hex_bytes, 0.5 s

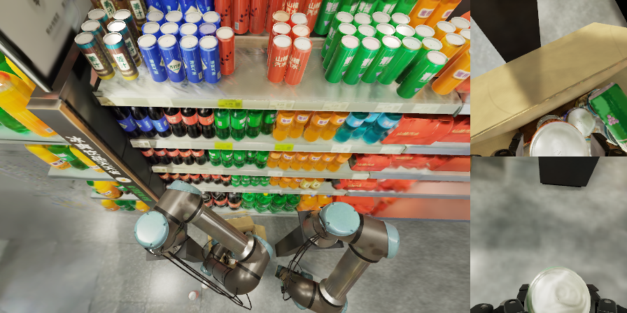R 373 1878 -61, -4 97 26, 99 0 15, 57. L -60 1723 141, -24 97 9, 34 0 94, 70. Camera 2001, 0 89 45, 100 0 0

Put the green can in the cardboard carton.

9827643C48108057C3CD28F15DC56777685297E326
